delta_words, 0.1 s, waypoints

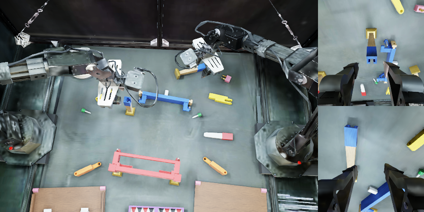R 171 855 460, -19 97 -13, 45 -3 -89, 43. L -116 765 317, 28 96 -4, 15 -1 99, 43. Camera 924, 1 94 35, 100 -1 0

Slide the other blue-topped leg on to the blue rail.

R right 17 down 9 away 33 cw 6 tipleft 3 open 1 L down 1 tipaway 0 open 1
